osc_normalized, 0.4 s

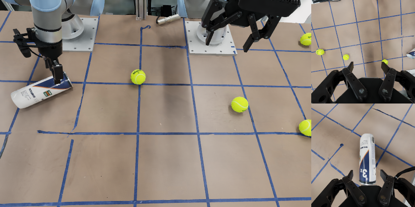R 349 -336 96, 20 -26 -94, -83 -56 -2, 88. L 471 214 384, 9 -6 -99, -16 -99 4, 88. Camera 812 18 701, -49 6 -87, 2 100 6

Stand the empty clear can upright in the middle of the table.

[-0.029, 0.001, -0.009, -0.034, -0.011, 0.001, -1.00, 0.000, 0.000, 0.000, 0.000, 0.000, 0.000, -1.00]
